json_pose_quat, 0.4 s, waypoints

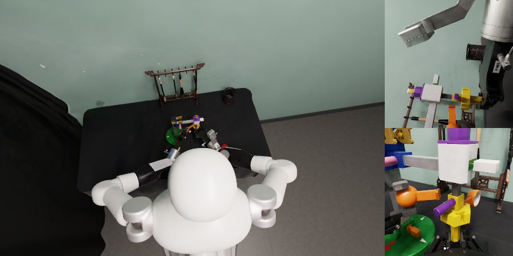R 518 -35 89, 83 56 -3, 56 -83 -3, 14. L 480 28 148, 84 -53 8, 1 -13 -99, 31. Camera -40 21 1267, 43 -2 -90, -10 -99 -2
{"right": {"position": [0.518, -0.035, 0.089], "rotation": [0.214, -0.690, -0.203, -0.662], "gripper": 0.014}, "left": {"position": [0.480, 0.028, 0.148], "rotation": [0.321, -0.356, 0.577, -0.661], "gripper": 0.031}}

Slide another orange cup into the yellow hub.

{"right": {"gripper": 0.000}, "left": {"position": [0.483, 0.021, 0.143], "rotation": [0.323, -0.347, 0.580, -0.663], "gripper": 0.000}}
